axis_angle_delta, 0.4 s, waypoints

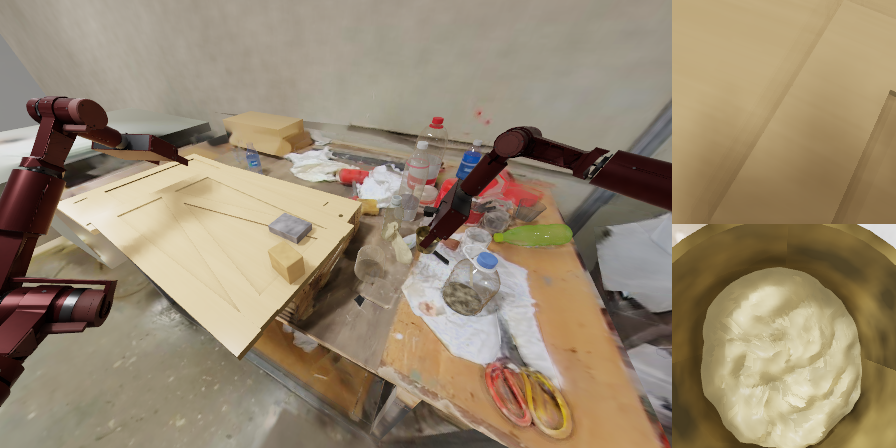R 691 -270 91, 14 24 -96, 87 -50 1, 69. L 906 551 222, 74 -4 -67, -6 -100 -1, 91. Base. Camera 220 1 529, 77 0 -64, 0 -100 0

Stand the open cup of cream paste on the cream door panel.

right position: 1.0 5.4 9.7; rotation: 0.00 0.14 0.99 1.3; gripper: 6.6
left gripper: 9.2
base: 0.0 0.0 0.0
